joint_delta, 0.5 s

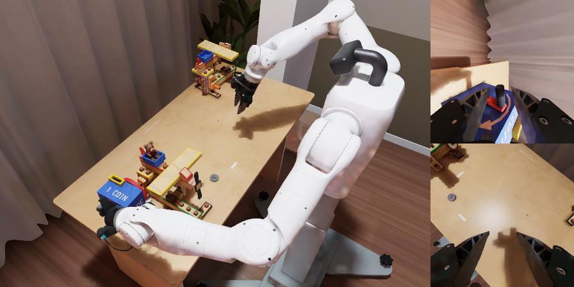R joints 17 -40 -33 -106 108 48 -14, 448 -132 162, 26 22 -94, 69 -73 2, 53. L joints 81 -27 -81 -68 -153 18 25, 539 541 139, 83 -4 -56, 56 -1 83, 40. Camera -79 816 1036, 39 -58 -71, -83 -56 0

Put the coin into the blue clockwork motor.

R439272488581393456617501 L500500500499500500500501
